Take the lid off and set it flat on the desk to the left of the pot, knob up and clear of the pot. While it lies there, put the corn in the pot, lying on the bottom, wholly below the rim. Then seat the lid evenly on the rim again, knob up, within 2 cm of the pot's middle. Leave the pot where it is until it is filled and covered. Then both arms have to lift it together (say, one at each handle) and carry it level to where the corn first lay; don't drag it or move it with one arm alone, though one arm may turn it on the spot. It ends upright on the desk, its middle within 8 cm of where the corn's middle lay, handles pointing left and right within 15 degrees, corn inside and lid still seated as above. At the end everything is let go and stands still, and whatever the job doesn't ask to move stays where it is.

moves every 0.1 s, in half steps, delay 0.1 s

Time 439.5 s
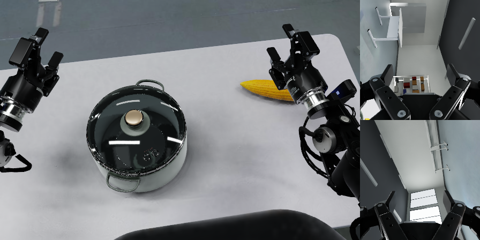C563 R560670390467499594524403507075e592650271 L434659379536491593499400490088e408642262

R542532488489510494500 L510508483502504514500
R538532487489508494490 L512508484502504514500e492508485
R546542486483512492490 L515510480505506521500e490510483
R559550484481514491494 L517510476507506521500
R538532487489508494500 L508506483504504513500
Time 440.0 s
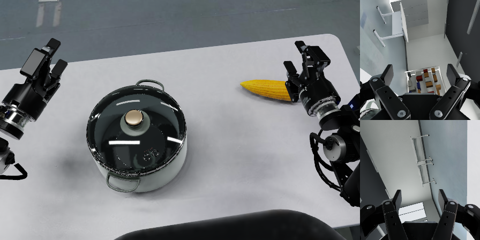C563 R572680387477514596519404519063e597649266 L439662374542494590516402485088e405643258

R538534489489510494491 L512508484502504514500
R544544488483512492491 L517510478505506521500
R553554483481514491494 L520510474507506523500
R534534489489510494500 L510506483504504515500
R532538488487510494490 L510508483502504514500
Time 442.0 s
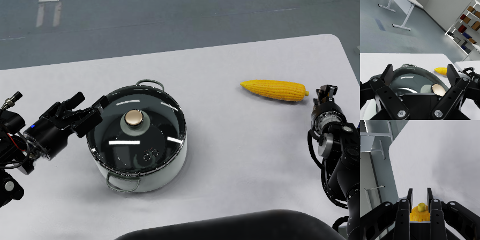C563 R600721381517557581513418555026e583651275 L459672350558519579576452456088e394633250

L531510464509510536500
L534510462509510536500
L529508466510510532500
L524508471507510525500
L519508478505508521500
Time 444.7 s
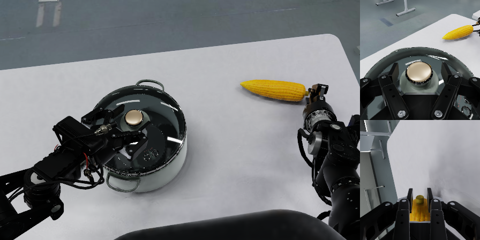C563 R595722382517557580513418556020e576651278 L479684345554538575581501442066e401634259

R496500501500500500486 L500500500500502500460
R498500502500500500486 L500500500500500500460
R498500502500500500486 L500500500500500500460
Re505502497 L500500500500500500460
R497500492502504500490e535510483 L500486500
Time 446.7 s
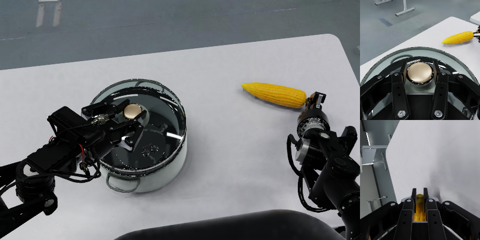C563 R594723376527557578519418554014e584655271 L479676345554539575581501441045e399629259

L500494502
hold
hold
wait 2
R500498488500504500490 L470500500500498500490
R500500472 L440500498500494500490
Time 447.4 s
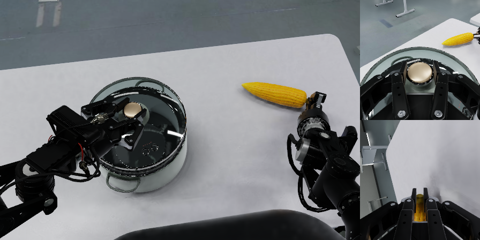C563 R594722376527556578519417553014e585655270 L479675345554538575581501441045e398629259

R500504470500504500490 L436504499500492500490
R507504461498506500490 L438506497
R502502454498506500490 L432504497498496500490
R503504448500506500490 L415506500498490502490
R505506462 L442506498500492502490
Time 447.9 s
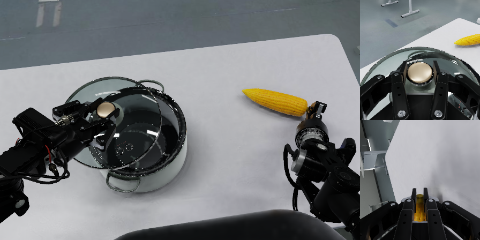C563 R593722367531556577522417552014e590658264 L463674345551537577583500445045e393625252

R504506460498506500490 L444506498
R505500452498508500490 L436504497498496500490
R500504445498506500490 L417506499498490502490
R500520445495508503490e460560428 L442506498500492500490
R492530438493508505490e462544438 L444506498
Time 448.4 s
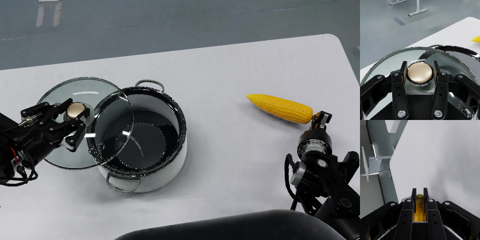C563 R595719358535555576523416550014e589665253 L447675345547538580586501449045e389621245

R489516446497506504490 L434504497498496500490
R490514444497506504490 L415504498498490502490
R494512459 L442504498500492502490
R494510469498504502490 L444506496500494500490
R498504473e478514473 L434506495498494500490
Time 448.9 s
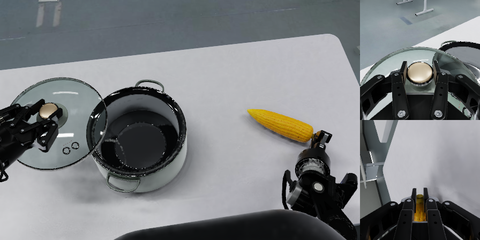C563 R594722347538556573526417550014e583672240 L433674344544537582588501452045e387619241

R494504471500504502490 L415508498498492502490
R493506479 L440506498500494500490
R497504490498502500514 L446520499500492500490
R501502496500500500513 L442534496498492500490
R498502498500500502511e481506493 L432542497498490500490
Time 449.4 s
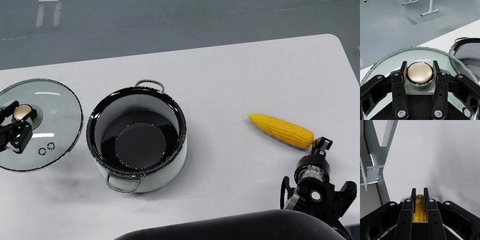C563 R594722343540556573527417549020e579674236 L418676344540537584590501457045e386618238

R499506496e479506493 L454532496498494500490
R493510493 L474548496496494499490
R501504496 L482566498498494500490
L481582493498492500490
L489558494498494500490
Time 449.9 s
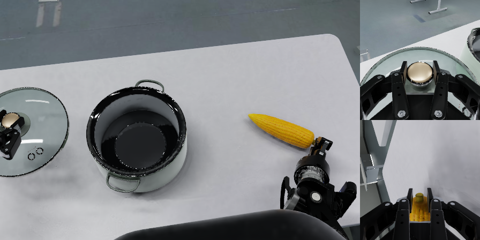C563 R593722343539557572528418549026e577675235 L408687344535537586593502462045e388625240

R499490490498496498500 L497558495496496499490
R497480481495494495500e501502478 L498568498498494500490
R499476478495492493500e506500475 L501584494496494499490
R498484484496494497500 L503562494
R499488490495486489507 L503560494498496498490
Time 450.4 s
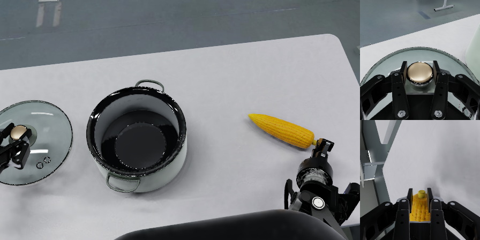C563 R593719340538558572524418553026e579675232 L407703344531538587594501466045e393635243

R499484496492476483507 L499570496
R503488496492480485505 L503564494
R504486501494478483500 L503540496
R498486502491470481500e529488492 L500524500
R502484502491468479506e535484495 L498518498
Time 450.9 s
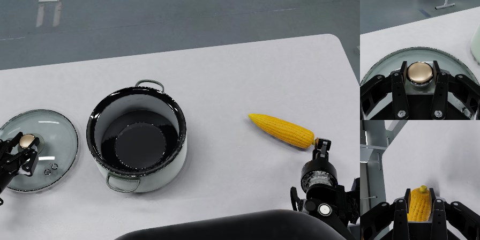C563 R591716339530558576502420561033e587672230 L407714344530537588595501467045e399645247

R502484502491468479506 L501510496
R500488502491466479506 L499506496500498500522
R503484505493466479500 L497506495500498500522
R503486505493466479505 L499506496498500500519
R501484506493466479500 L499512492496500499505
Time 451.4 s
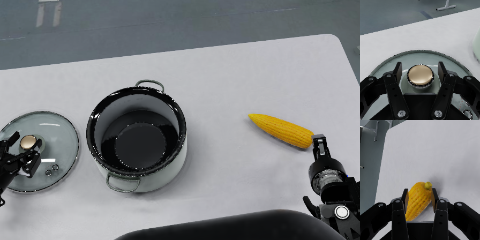C563 R589713340517560578469428562042e597666230 L407714344529536588595501468064e400646247

R499482506495466479505e554454516 L501510494e499508490
R501480508497466479500e556448518 L501508496
R507480509497464477505 L498504498
R505480509497464477500
R503484506495466479505
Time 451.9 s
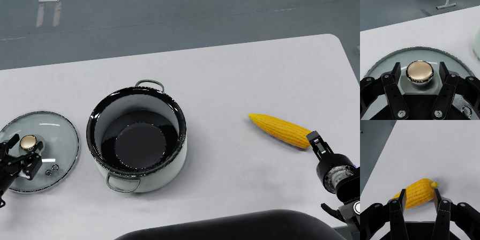C563 R587710341502563578439439551049e609656233 L407716343529537588595500468066e401647246

R501484508497466479500
R501484508497464479505
R501488508497464479500e525454524
R503486510499466480505e523456525
R503484510501466480500
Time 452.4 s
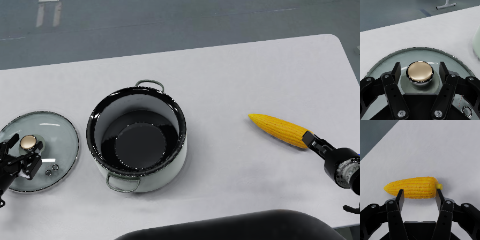C563 R585708341488567573417453529056e615646237 L407716344529537588595501468066e401647246

R501486510501464480505
R499490510499464480500
R500488512501466480505
R498488512501466480500
R497490510501466480506
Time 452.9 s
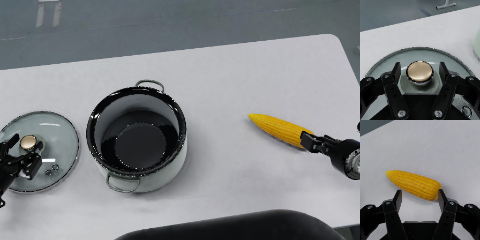C563 R584706342476571566405469500063e617639243 L407716343529537588595501468066e401647246

R496490512502466482500
R496492512500466482505
R496492512501466480500 Le499506490
R494490515505466480505 Le499506490
R494494513505466480500
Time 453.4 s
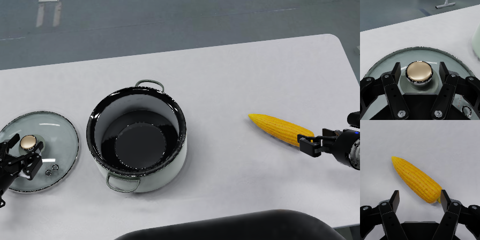C563 R582706343469576557406485469070e617635250 L407716343530538588595501468066e401648245

R494496513503466480505
R492494515505466480500
R490494515505466480505
R490496513505468478500
R490496515507468479505
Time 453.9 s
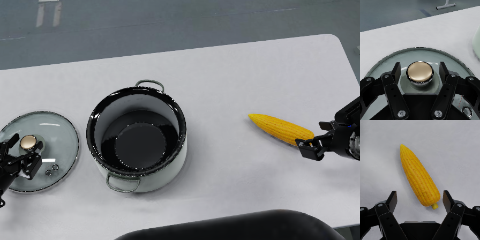C563 R581707344467581548419503441077e615631257 L407716344529537588595501468066e401648245

R488500514505466480500
R488502514505468478505
R486500514507468479500e485470536
R486502512507468479505e485466534
R493492521510470475500
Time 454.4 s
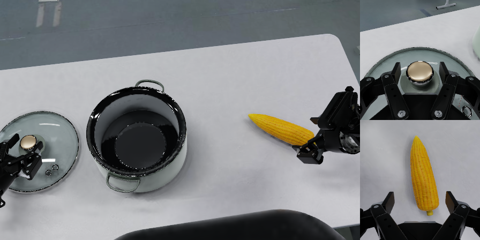C563 R579710345470586541443518420084e612628264 L407716343529537588595501468066e401648245

R490492515506482487500
R491494507502494498500
R499498504
hold
hold
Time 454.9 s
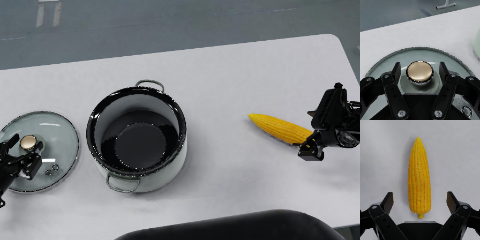C563 R578709347472587541453525415087e609626268 L407716343529537588595501468066e401648245

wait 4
R495526509
R487552518
R483570518498500498493
R481572520498500498493e448530539
R484552514498498500495e457514534
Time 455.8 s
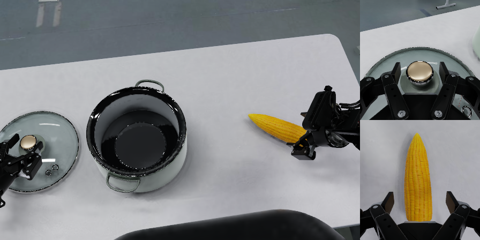C563 R576719351473587541453526415083e604631271 L407716343529537588595501468066e401648245

R488526514
R490518513
R494516503500500500460
R496508497500500500460
R500504498500500500460
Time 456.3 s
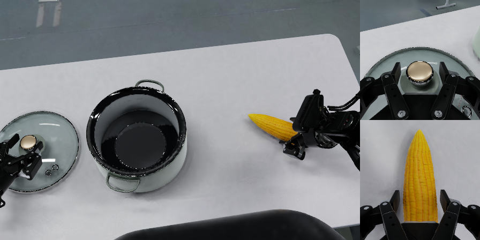C563 R574725354473587541454526415061e598634276 L407716343529537588595501468066e401648245

R502502498500500500460
R502502498500500500460
R502502498500500500460
R502472498
R502442498
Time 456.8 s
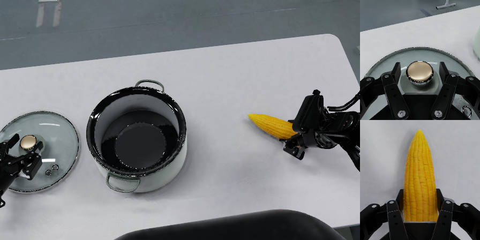C563 R574725353473587541454525415054e598633276 L407716343529537588595501468066e401648245

R503410506e529424498
R503396508e527416498
R504424517
R502464514
R502494502
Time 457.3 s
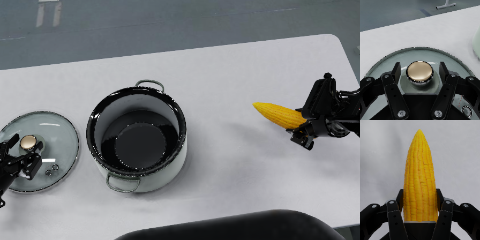C563 R574708353473587541454526415054e604620275 L407716343529537588595501468066e401648245

R500496502
R500496502
R500496502
R500496502
hold
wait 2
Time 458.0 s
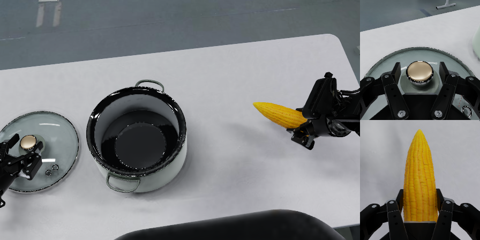C563 R574708353473587541454526415054e604620275 L407716343529537588595501468066e401648245

hold
R474476498498502502490
R446452495497502504490
R420426497499500508490
R418420495499502510490
R410420494501502510490
R406428491499502508490
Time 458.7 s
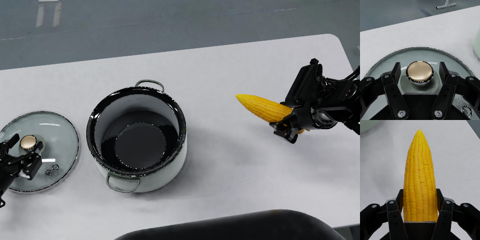C563 R559694351469587539450520416054e604614275 L407716343529537588595501468066e401648245

R414450492499500508490e479478517
R420466495499498508490e477486519
R428476492497500506490
R448482495
R448494493
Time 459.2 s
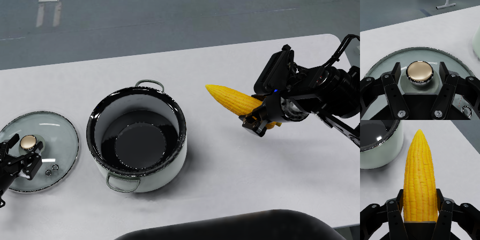C563 R540684349464586538447515416054e599611279 L407716343529537588595501468066e401648245

R436498493499500504490
R417498488499498508490
R447502491
R447504491497500504490e473498517
R435504491497502506490e465498521
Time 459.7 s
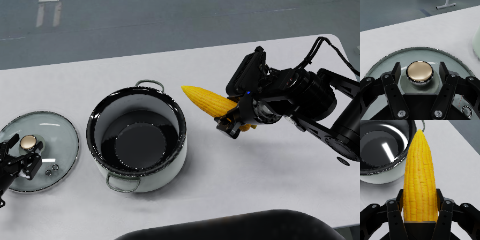C563 R526684347462585537446512417054e594613282 L407716343529537588595501468066e401648245

R420500491499498506490
R446500495
R447502493499500504490
R436502493497502506490
R421506487497500506490e451504519
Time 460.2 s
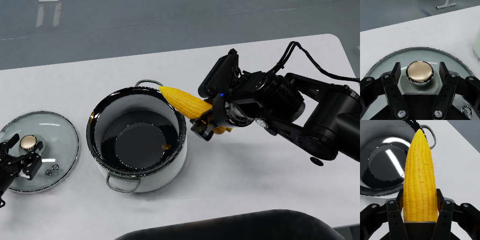C563 R511684346459584536444509417054e586614286 L407716343529537588595501468066e401648245

R447504493e464494513
R445500492499498504490
R434500495499500506490
R425502490497500506490
R445504490
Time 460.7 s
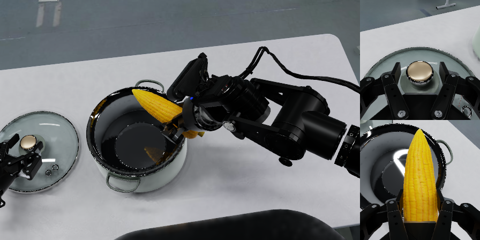C563 R496685344456583535443505418054e576615290 L407716343529537588595501468066e401648245

R455502492499500504490
R456500494
R458502494499500504490e469492504
R466502495e473490504
R474498498
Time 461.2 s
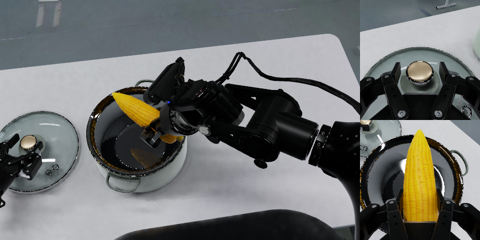C563 R486686342455582534443502418054e568616291 L407716343529537588595501468066e401648245

R476498497500500502490
R478498497
R482498500
R482500498500500502490
R482500498
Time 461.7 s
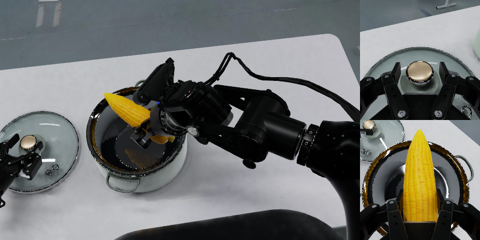C563 R481686341454582534442502418054e564616292 L407716343529537588595501468066e401648245

R486498498
R492498499
R496498501
hold
hold
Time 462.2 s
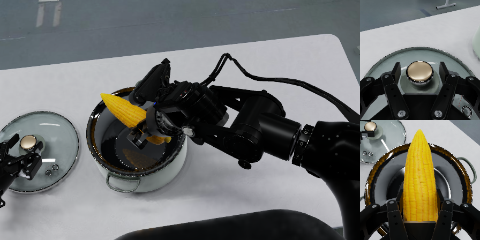C563 R479686341454582534442501418054e563617292 L407716343529537588595501468066e401648245

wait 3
R498530500
R500558500
R505580495
R501580494
R501572494
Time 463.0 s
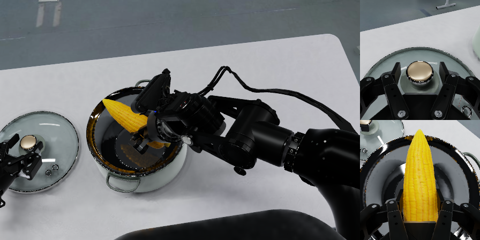C563 R479696342453581535442502418054e561622291 L407716343529537588595501468066e401648245

R501572492
R501574496
R501562494
R499542492
R499532494
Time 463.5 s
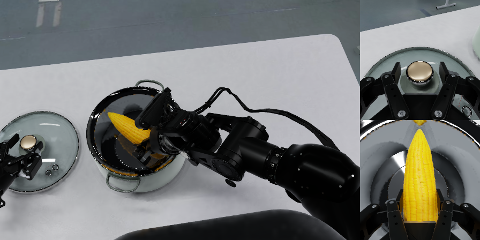C563 R479712342453581535442502418054e557631289 L407716343529537588595501468066e401648245

R503520496498500500514
R503510496498500500514
R502504498500500500512
R502504498
R503506496
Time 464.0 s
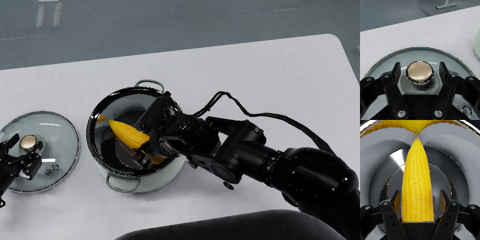C563 R479714341453581534442501418067e556633289 L407716343529537588595501468066e401648245

R504504499
R502504498
R502502500
hold
R505474497
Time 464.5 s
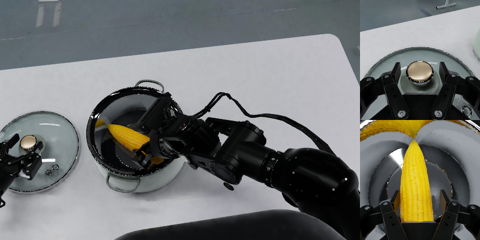C563 R479715341453581534442501418067e557632289 L407716343529537588595501468066e401648245

R509446493
R513414496
R517404496
R516400498
R518402499
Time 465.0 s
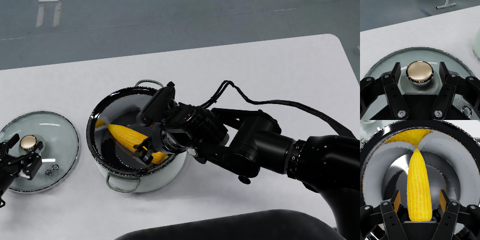C563 R481699338453582533442500418067e564624291 L407716343529537588595501468066e401648245

R512438502
R503476505
hold
hold
hold
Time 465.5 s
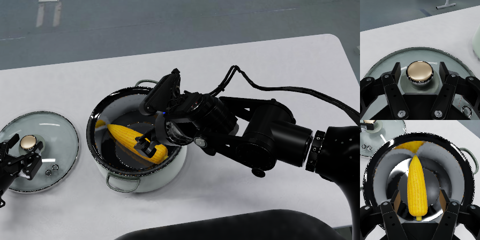C563 R483689338453582534442501418067e569619291 L407716343529537588595501468066e401648245

R502496486491502509500 L500500500500500500460
R504496472481506518500 L500500500500500500460
R509498465475510521495 L500500500500500500460
R510498459472510524495 L500500500500500500460
R510498457472510526493 L500500500500500500460
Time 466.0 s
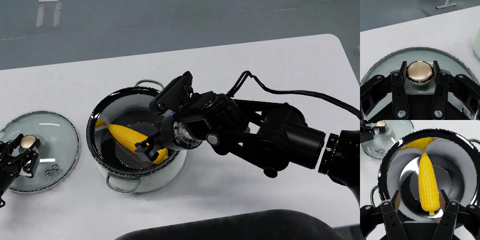C563 R484688332445579525440483422064e574621290 L407716343529537588595500468046e401648245

R514500458470510524495 L500500500500500500460
R514500460473510522494 L500470500500502500490
R511500461472510524500 L500440500500504500490
R508502475482508516500 L495444503
R508502483486506510500 L491440507504502503490
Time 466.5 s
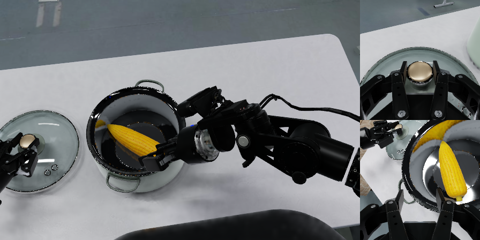C563 R486688321430571512441453435056e585626286 L408711342531539587594500467045e396643243

R503498480484506514500 L499426506502506500490
R505500477481508518500 L497408510504506501490
R504502484488504511500 L495434509
R504504486488504511493 L497436510506502499490
R500502482484506514493 L501426506504504499490
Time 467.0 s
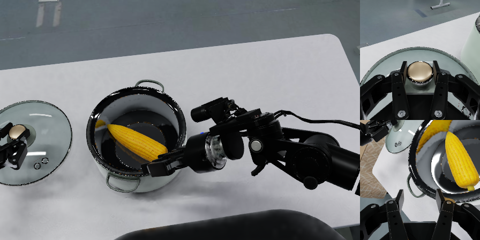C563 R486687316423564506444439444054e589629283 L407698342534540585593500463045e390633239

R505506478482508516495 L498406512506506501490
R504502486488504511500 L497432510506504501490
R504504486486504510500 L513440510504504499490
R500502482484506516500 L533434507502506498490
R503508480481508518500 L539418511506508499490
